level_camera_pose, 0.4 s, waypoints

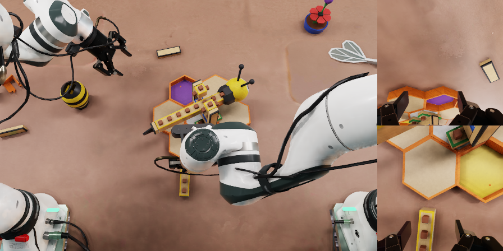R -5 947 227, -6 99 13, 100 5 8, 69. L -236 921 581, 54 83 -10, 35 -12 93, 76. Camera 1042, -1 93 36, 100 2 0
R499737307494599513600505508069 L441730395554583490535488593076

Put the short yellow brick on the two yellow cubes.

R493740298500600499600500497069 L425730398558581502517486598076
